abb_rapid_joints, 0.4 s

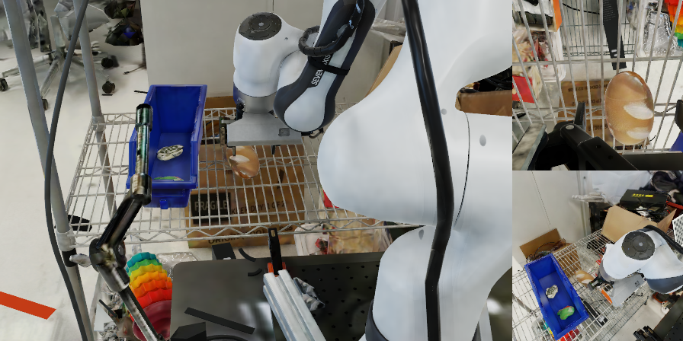R joints -12 36 23 -119 -80 166 78, 601 174 94, 38 3 -92, -5 100 1, 78. Camera -456 200 713, 85 -3 -53, -3 -100 0
MoveAbsJ [-12.4,36.0,23.4,-119.5,-80.3,165.6,77.9], vmax, fine, tool0;
g_MoveTo 77.8;

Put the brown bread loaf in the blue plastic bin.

MoveAbsJ [-10.8,41.3,21.8,-114.3,-84.3,167.3,76.1], vmax, fine, tool0;
g_MoveTo 78.2;
